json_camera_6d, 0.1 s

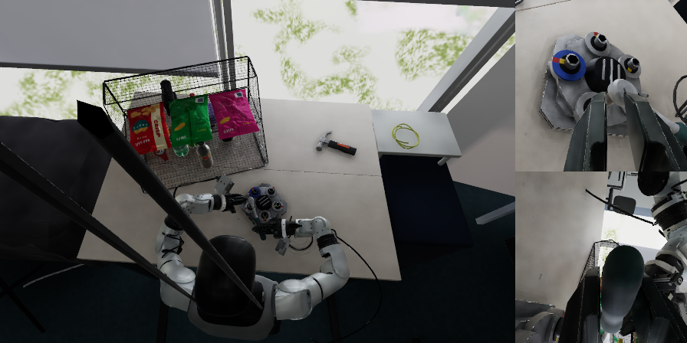R -6 199 901, -98 8 17, -19 -39 -90, 18. L -50 94 931, 78 -5 63, 60 35 -72, 13. Camera 986, 2 -48 -88
{"right": {"position": [-0.006, 0.199, 0.901], "rotation": [0.003, 0.919, -0.394, -0.188, -0.387, -0.903], "gripper": 0.018}, "left": {"position": [-0.050, 0.094, 0.931], "rotation": [0.183, -0.935, -0.305, 0.602, 0.351, -0.717], "gripper": 0.013}}

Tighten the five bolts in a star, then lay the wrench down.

{"right": {"position": [-0.006, 0.205, 0.909], "rotation": [0.003, 0.917, -0.398, -0.191, -0.390, -0.901], "gripper": 0.000}, "left": {"position": [-0.042, 0.102, 0.946], "rotation": [0.187, -0.933, -0.306, 0.604, 0.355, -0.713], "gripper": 0.013}}
